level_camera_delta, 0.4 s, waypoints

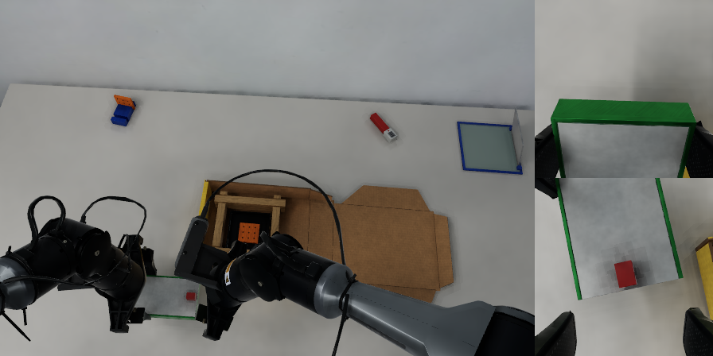R -91 718 157, -44 90 3, 25 9 96, 57. L -200 743 167, 16 99 -4, 2 4 100, 67. Camera 821, 0 89 46, 100 0 0

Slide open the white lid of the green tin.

R498499486510484505501 L508526486503506499489
